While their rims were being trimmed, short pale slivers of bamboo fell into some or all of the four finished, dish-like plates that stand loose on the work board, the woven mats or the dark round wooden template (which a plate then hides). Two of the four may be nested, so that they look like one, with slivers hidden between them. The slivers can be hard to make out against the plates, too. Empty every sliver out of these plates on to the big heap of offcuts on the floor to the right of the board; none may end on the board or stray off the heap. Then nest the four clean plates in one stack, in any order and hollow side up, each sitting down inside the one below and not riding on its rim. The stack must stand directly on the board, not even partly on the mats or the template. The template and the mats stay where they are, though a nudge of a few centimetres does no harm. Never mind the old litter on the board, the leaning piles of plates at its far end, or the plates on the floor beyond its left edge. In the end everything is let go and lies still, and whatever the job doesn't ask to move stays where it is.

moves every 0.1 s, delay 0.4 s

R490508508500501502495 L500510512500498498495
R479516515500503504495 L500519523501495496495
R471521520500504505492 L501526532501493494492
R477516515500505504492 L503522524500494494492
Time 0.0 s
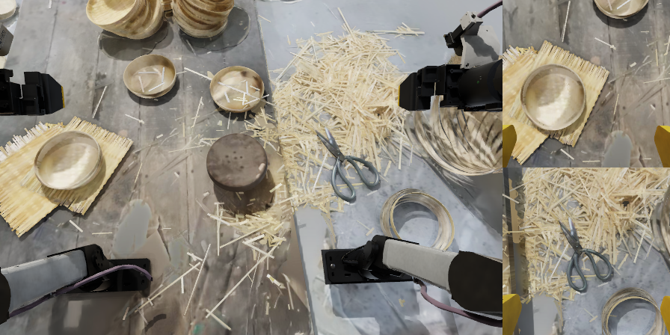C567 R588598329497588547600501504094 L410599324501588548600498503094

R479517516499507504492 L503521524500493493492
R477518519500508505492 L503521528502493493492
R472523522500508505492 L504526533502493492492
R479519516499507504492 L505522525500494492492
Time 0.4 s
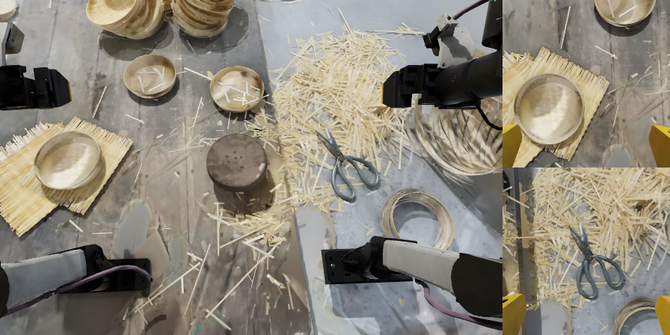C567 R581603334493588547600505505085 L409605331501588548600495506085

R479519516499507504492 L506521525500494492492
R477518519500507504492 L506521529502493492492
R471522522499507505492 L507526533502493491492
R478519516499507504492 L507523525500494491492
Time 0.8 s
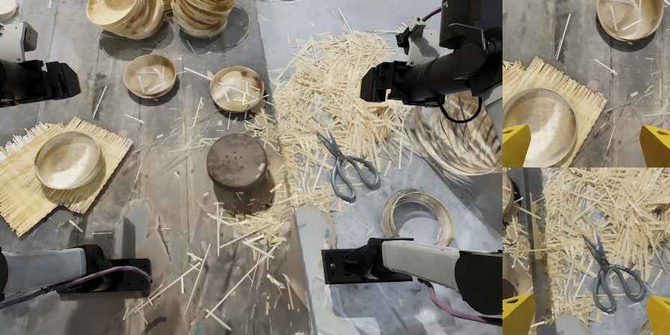C567 R573609340491588547599510501073 L409613340502587549599490514072

R479519516499507504492 L507522525500494491492
R476519518500507504492 L507521529502494491492
R471522522500507505492 L507526534502494491492
R478520516499506504492 L507523525500495492492
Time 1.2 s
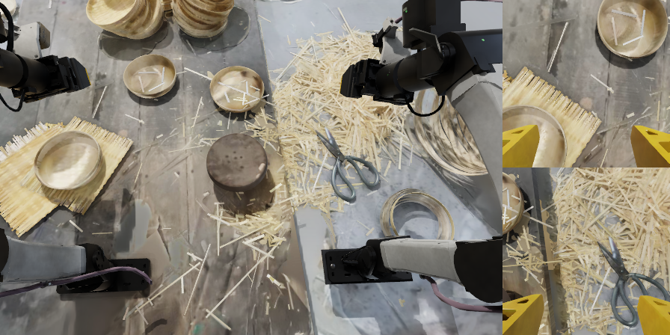C567 R564616346488587547599515497061 L409621350503586550597484520060

R478520516499507504492 L508523525500494491492
R476519519500507504495 L507522529502494491500
R470523521500506504500 L507526534502493491500
R477520515499506503500 L507522526500495492500
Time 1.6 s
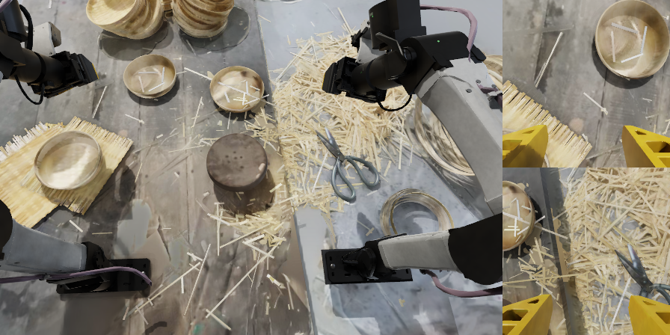C567 R556622352486586548598521492049 L409629359505585552594478527048

R478519516499506503500 L507519528501495492500
R476518519500506504500 L506514535504494492500
R470521523501506505500 L506515541505493492500
R475514519501505504500 L506509533505495493500
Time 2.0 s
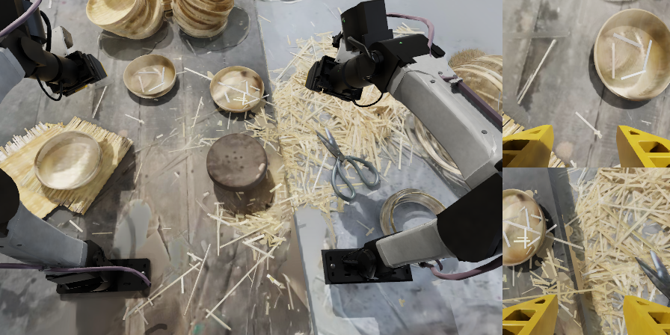C567 R548629359483586549596525488043 L409638368507585552590473533042

R475511520502506504500 L506506530505495493500
R472509525504506505500 L505503531505495493500
R467510530504506506500 L506504534505495493500
R473507523503506504500 L506503527504497494500
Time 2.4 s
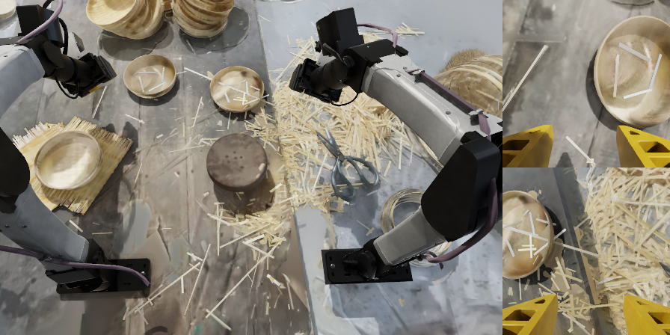C567 R540638363482586547594529484043 L410648375508585551586468540042

R476505522503506504500 L506498519504499496500
R477501522504505504500 L506491515505500498500
R478500522505505504500 L505487514506500498500
R480501518504504503500 L505488513505501499500
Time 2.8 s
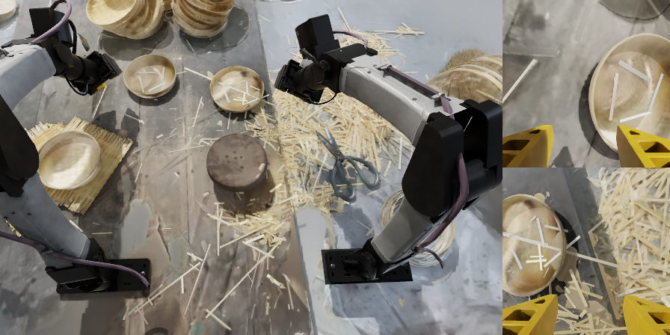C567 R533645369480586547592533479043 L410654382509585552582463544042

R483500516504503503500 L505488512504501499500
R485497516504503503500 L505488512504501499500
R487496515504503502500 L505492509503501499500
R486495514504502502500 L503498504
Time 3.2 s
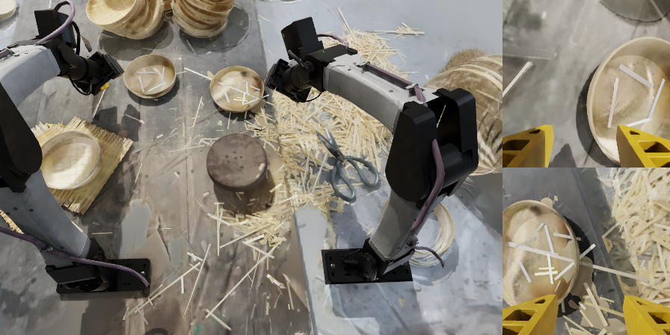C567 R527649373479585548590536476043 L410655383510584553580462546042

R486495513504502502500 L501500502
R487495513504502502500
R487495513504502502500 L500499502
R489494512504501501500
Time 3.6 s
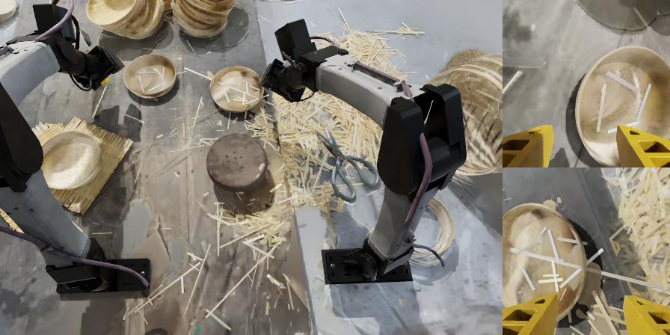C567 R524652376478585548589538474043 L411652386511583555580460544042

R490492510504501501500
R492491510504501501500
R492491509504501500500
R493492509504500500500
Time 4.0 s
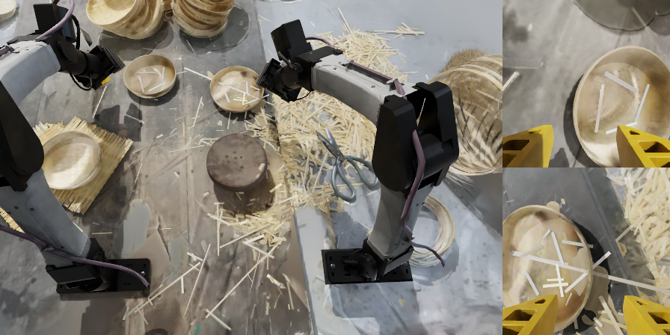C567 R522653377478584549588539472043 L412652386511582555580460544042

R493492508504500500500
R495495506503500500500
R497496504
R499498503
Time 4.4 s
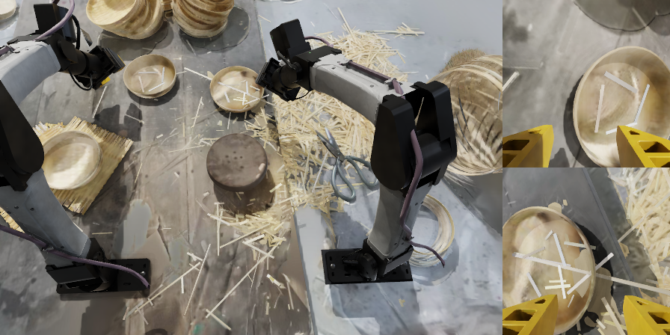C567 R522653378477584549587540472043 L412652386511582555580460544042

hold
hold
hold
hold
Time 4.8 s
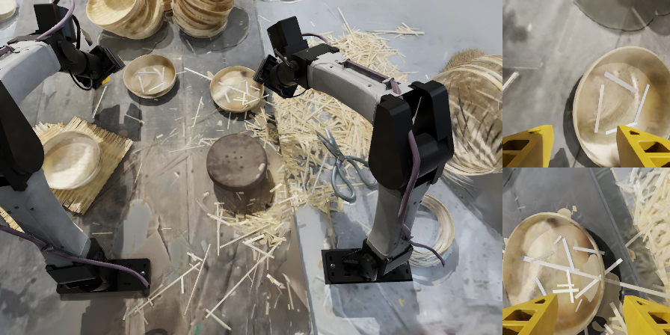C567 R520651379477583551588540473043 L412652387511582555580460544042

R499515501 L501514502
R498530502 L503528504
R501543499 L504540500
R500553492494500497500 L508548494495500499500
R497552491494500497500 L510549492494499499500
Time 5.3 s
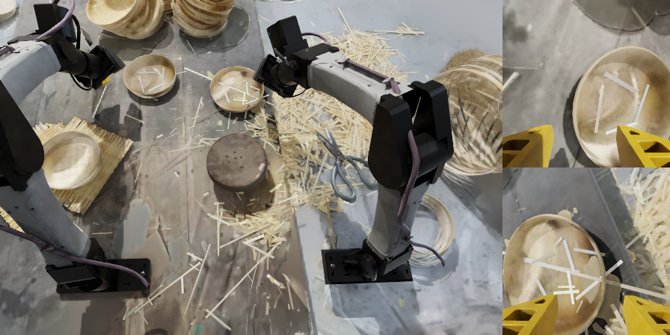C567 R520651380477582553587541474043 L412652387511582556580459543042

R498536491495500498495 L508536491494499499495
R501523490496500498495 L504524489494499500495
R505513491497500498492 L499514489496498500492
R505511491497500498492 L497511489496498500492
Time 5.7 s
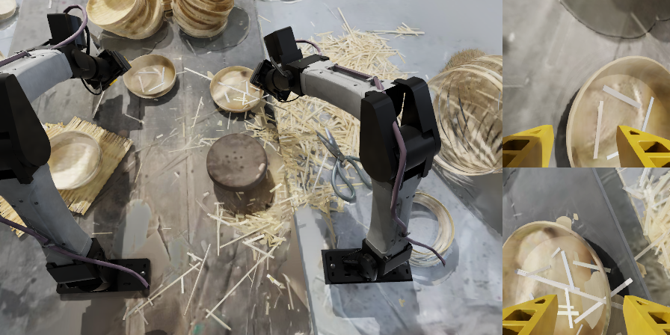C567 R518660384476580555587543475043 L413660392512579560581457541042

R505511490497500498492 L497512489496498501492
R505511491497500498492 L497512489496499501492
R504508493497500499492 L497509491497499501492
R502503496499500500492 L498504495498499500492
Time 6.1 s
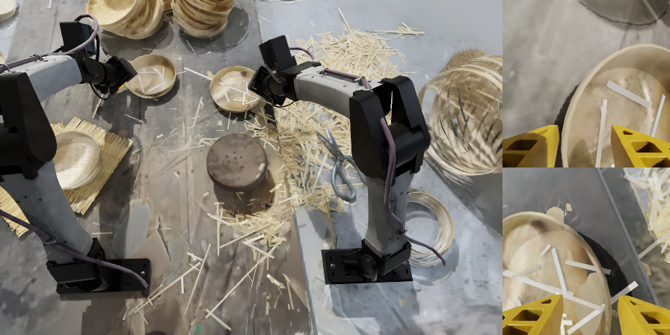C567 R516664384476581554587543475034 L416665392513580558581457541032

R501501497499500500493 L498501497499499500494
L498499498
R500497500 L498499498
R500497500 L499498499
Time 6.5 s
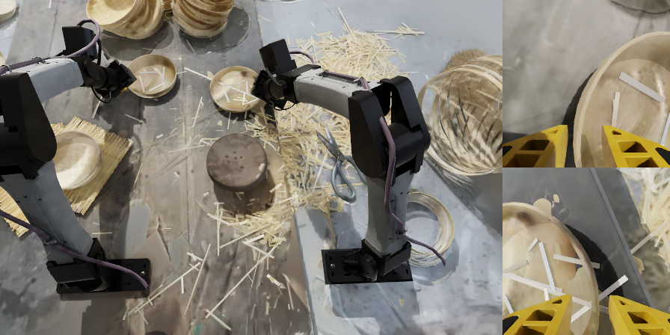C567 R517667382477582552587541474022 L416667389512582556580459543020

R500497500 L500498500
R500497500 L500498500
R500497500500500501495 L500498500500500500495
R500497501500500501495 L500498500500500500495
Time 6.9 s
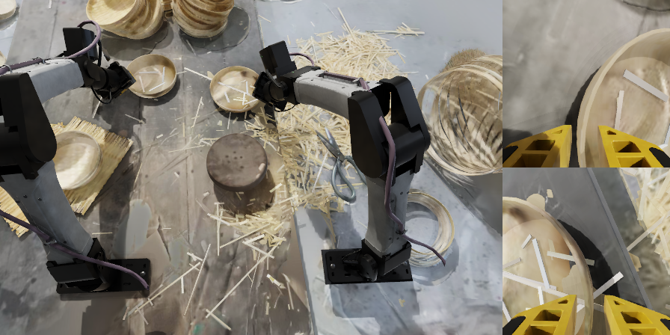C567 R518668381478583552588540473017 L415668389512582556580459543016

R500497500500500500494 L500497501501500500494
R500497501500500500495 L500497501501500500495
R499497501501500500495 L500497501501500500495
R499497501501500501495 L500497501501501500495
R499497501 L500498501
R499497501 L500498501
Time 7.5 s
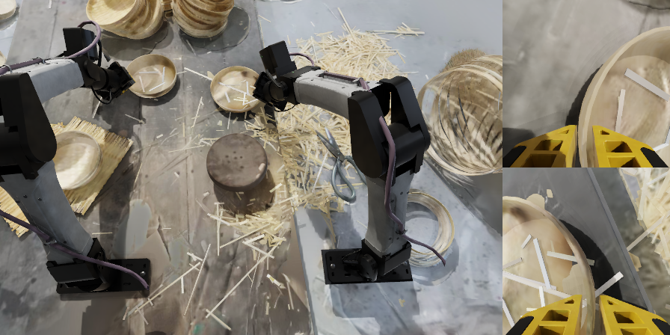C567 R518668381478583551588540473008 L415668389512583555580459544007

R500497501 L500498501
R500497501 L500498501501500501506
R497484505504500502506 L499485506504500501500
R495471510506500503500 L498472511507500501500
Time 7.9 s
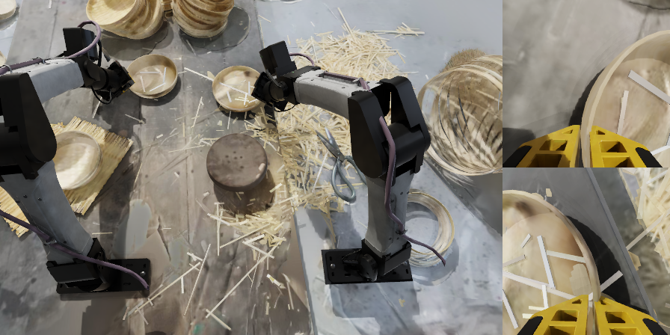C567 R518668381478583551587540473002 L415668389512583555580459544004

R496453508506500503500 L498452509507500501500
R497436506505500503500 L499433508507500501500
R497449507504500502500 L499444509506500501500
R496468508505500502500 L498462512507500501500
R498492504 L499487506503500501500
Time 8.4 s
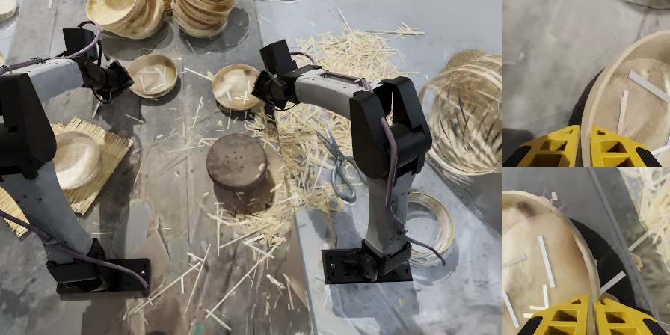C567 R518666381477582552587541473002 L415667388512583555580459544004

R500506501499500499500 L500500502
R500508500 L500503501499500500500
R501511499498500498500 L499506500
R501514498497500498500 L500509499497500500500
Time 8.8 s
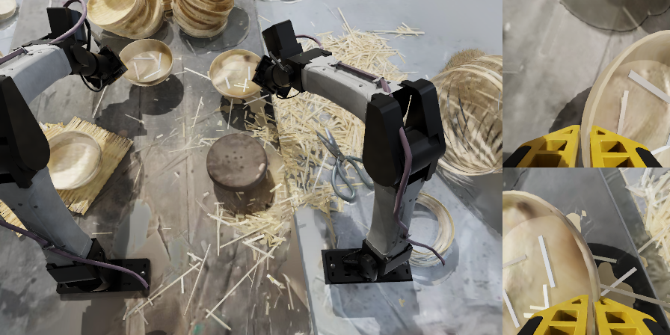C567 R517653382476580554587543474002 L415655389512581558580458542004

R501516498497500498500 L500511498497500500500
R501516498497500498500 L500510499
R501516498497500498500 L499510499
R501516498497500498500 L500510499
R501516498497500498500 L500510499
R501515498497500498500 L500510499
R501513498497500498500 L499510499
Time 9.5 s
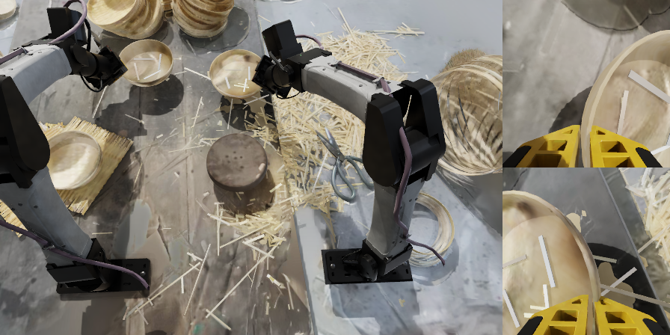C567 R517653382476580554587543474002 L415655389512581558580458543004

R501508498 L500509499
R501503499 L500509499
L500508500
L500504500
hold
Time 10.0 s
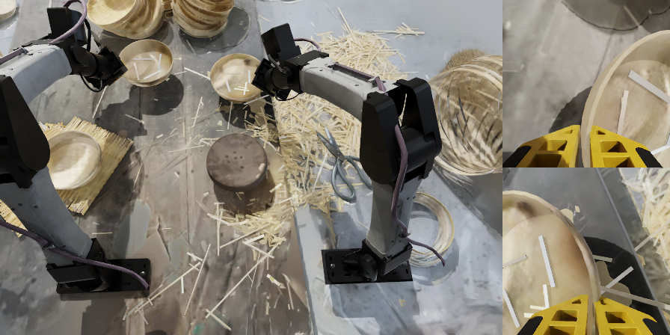C567 R518657381477582553587541473002 L415655389512581557580458543004

L500498501
L500498501
L500498501
L500498501
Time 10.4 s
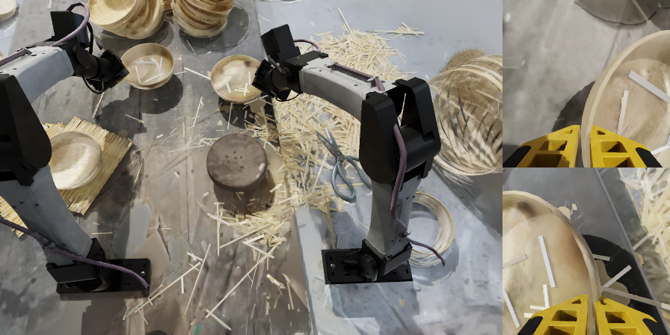C567 R518657381477582552587541473002 L415658389512582556580459544004

L500498501
L500498501
L500498501
L500498501
L500498501
R515498502500501499500 L499498501
R530496503500501498500 L499498501
R542495504501502497500 L500498501
R539490505502502498500 L500498501
R537480506504501499500 L500498501
R537472506505500499500 L500498501
R540470506505500499500 L500498501
R534474505505500499500 L500498501
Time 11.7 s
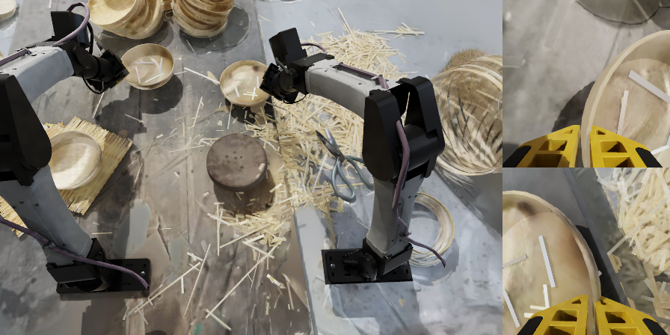C567 R526661381482585549588536470002 L415658389512582556580459544004

R535477504504499499500 L500498501
R537479503503499499500 L500498501
R541478503504499499500 L500498501
R534477504504499500500
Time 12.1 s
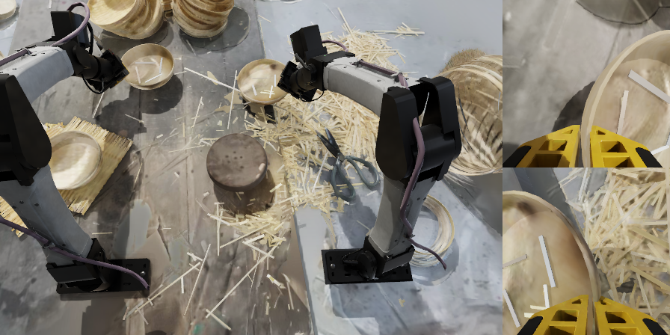C567 R538660382487585550589533467002 L415658389512582556580459544004

R533476503504499500500
R534477503504499499500
R538475504505499499500
R533476503505499499500
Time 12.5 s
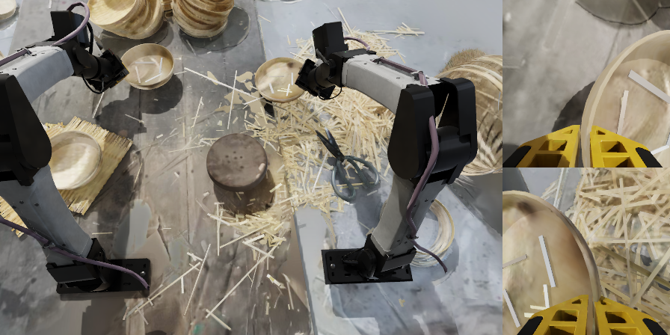C567 R551659383491586550589529465002 L415658389512582556580459544004

R533477502504499499500
R535478502504499499500
R539477504504499499500
R533476505505499499500
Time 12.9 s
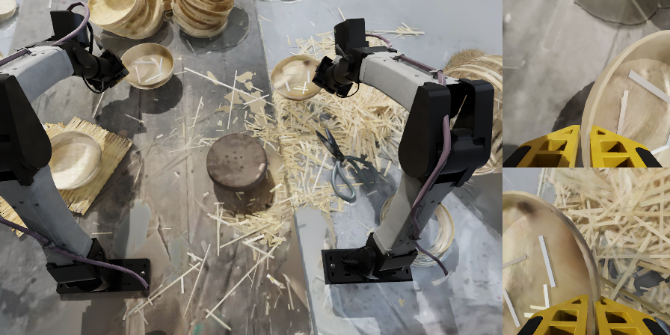C567 R563657385495586551589527463002 L415658389512582556580459543004

R533473507506498499500
R534470509507498499500
R538469511507498499500
R532468512508499499500
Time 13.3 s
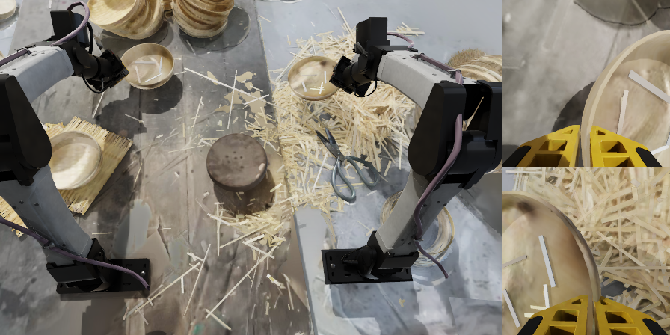C567 R576657384499587549589523461002 L415658389512582556580459543004

R532470515507498497500
R534472516506498495500
R538473520506498494500
R532483515504499495500
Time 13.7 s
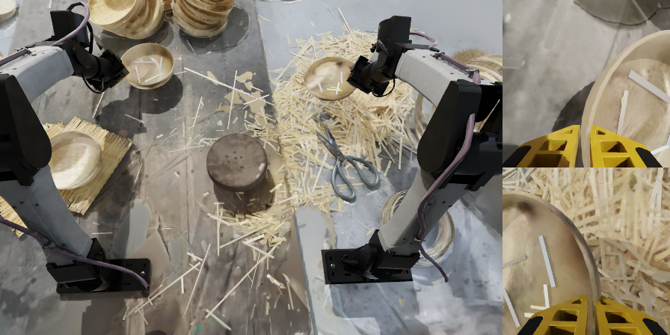C567 R588656384503587549589520459002 L415658389512582556580459543004

R532488517502499492500
R534487521502499489500
R540482527503499485500
R534483520502500488500
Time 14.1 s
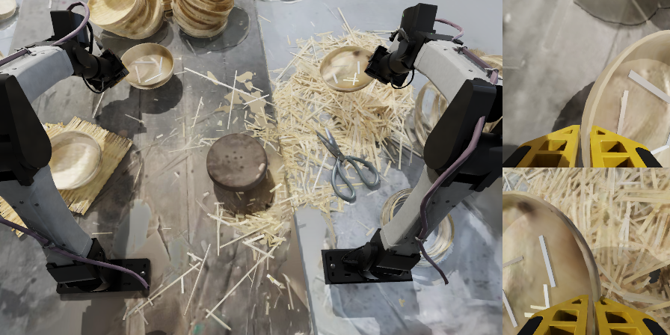C567 R598649388507585552590517460002 L415658389512582556580459543004

R534483516502500485500
R532483515501500483500
R531483514501500479500
R530483510500501476500
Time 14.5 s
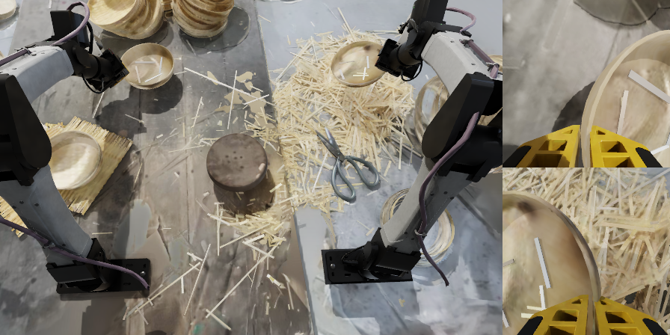C567 R607648393515585551592508461002 L415658389512582556580459543004

R526483505500501473500
R522480505501501471500
R512482500500500470500
R505487493497500470500
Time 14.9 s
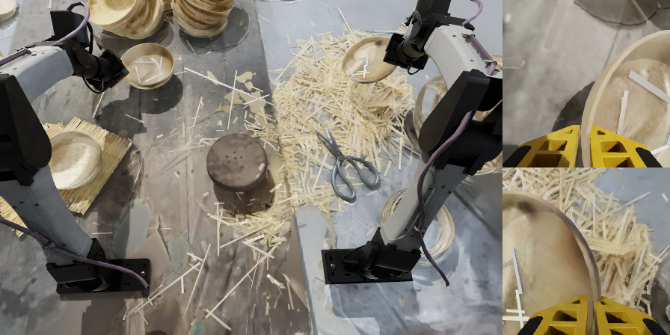C567 R614646397528582550592492462002 L415658389512582556580459543004

R500484489496501470500
R499474489499502470500
R497468489500502470500
R496465488500503469500
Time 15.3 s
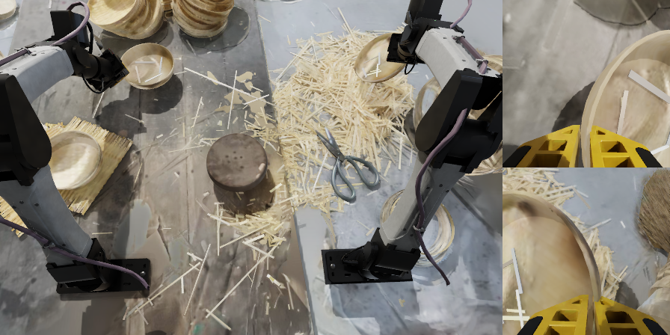C567 R619644399549571550586467462002 L415658389512582556580459543004

R493464488501503469500
R491466487500503469500
R488469487498503469500
R485471487497504470500
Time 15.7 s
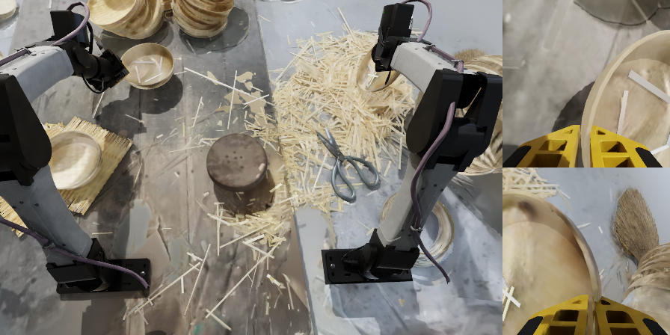C567 R616646398567556549574442465002 L415658389512582556580459543004

R483476488495504470500
R481485488492505470500
R482498488488505471500
R483510488483506472500
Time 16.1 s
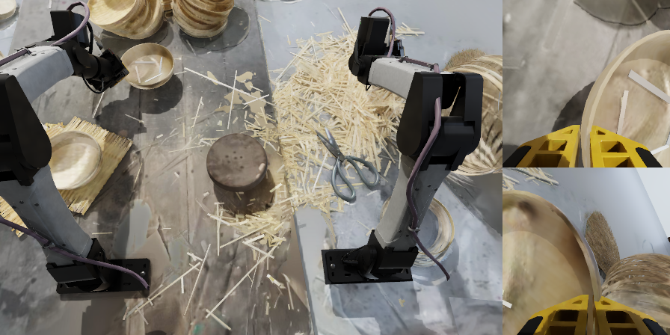C567 R610641398580532551553424463002 L415658389512582556580459543004

R488512489481505480500
R491508491480504488500
R483491491488502502500
R473477490496500513500
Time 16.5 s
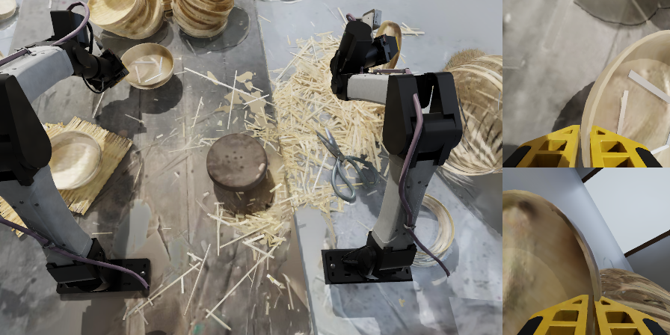C567 R603632397587503550530417453002 L415658389512582556580459543004

R464454489514501523500
R461430494532504530500
R474435500538506527500
R473452500536506528500
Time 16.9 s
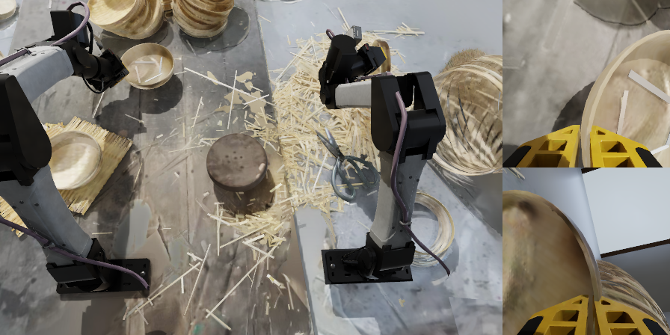C567 R598643394588509546517402486002 L415658389512582556580459543004

R468470496526505528500
R469475499523503526500
R462481502524503528500
R461492498517503528500
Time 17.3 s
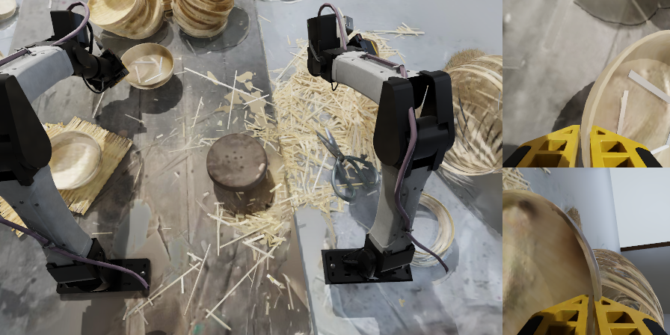C567 R587633390587524544533407485002 L415658389512582556580459543004

R465498500514503525500
R460501500514503527500
R458502497511503527500
R463500497509503524500
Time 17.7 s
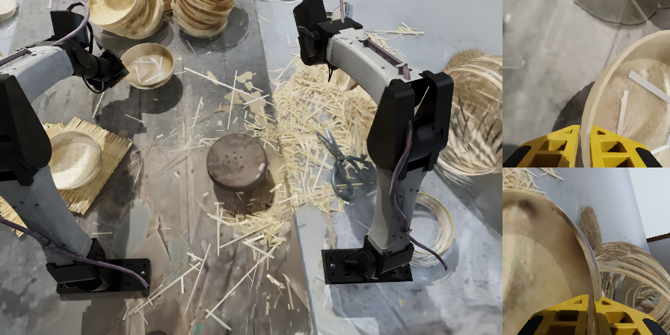C567 R578626387582536545550417475002 L415658389512582556580459543004

R460500497509503525500
R458501495508503526500
R463502496507503524500
R460504495506502525500
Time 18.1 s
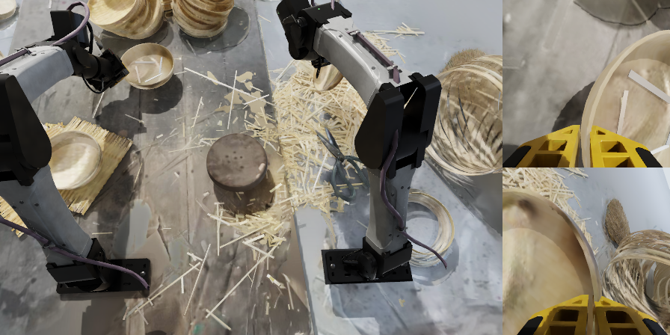C567 R566626385573550546566431470002 L415658389512582556580459543004

R458507494505502526500
R468505495503502520500
R466508494503502522500
R464511494504502524500
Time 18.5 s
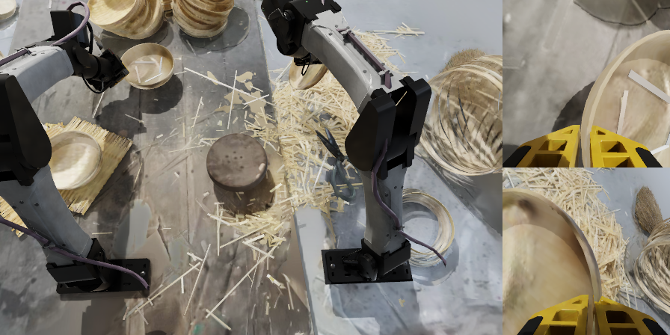C567 R555626383562562548578448466002 L415658389512582556580459543004

R460519493504502527500
R459523488502501528500
R471507489502501522500
R473501489503501523500
